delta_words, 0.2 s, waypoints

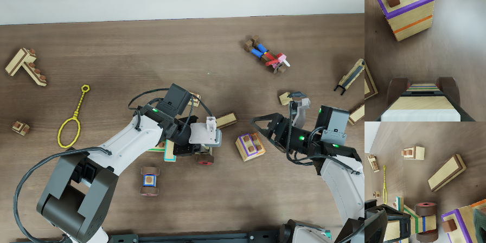R 214 777 274, -68 55 49, 57 81 -11, 74. L 63 818 237, 65 76 -9, -11 -2 -99, 31. Camera 896, 0 94 35, 100 0 0

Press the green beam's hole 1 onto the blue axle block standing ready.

R up 1 tipaway 0 open 1 L left 5 up 4 near 4 tipaway 1 close 31
